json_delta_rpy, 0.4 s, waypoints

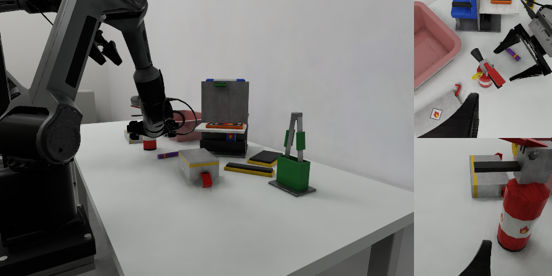R 308 68 66, 27 86 -43, 95 -30 0, 81. L 221 166 288, 48 -43 -77, -67 -74 0, 100. Camera -6 -723 243, 53 82 -22, 84 -55 0

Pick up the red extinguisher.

{"right": {"position": {"x": 15.1, "y": 53.3, "z": -25.0}, "rotation": {"roll": 0.0, "pitch": -0.3, "yaw": 0.4}, "grip": 0.80}, "left": {"position": {"x": 0.0, "y": 0.3, "z": -0.2}, "rotation": {"roll": 0.1, "pitch": 0.1, "yaw": 0.0}}}
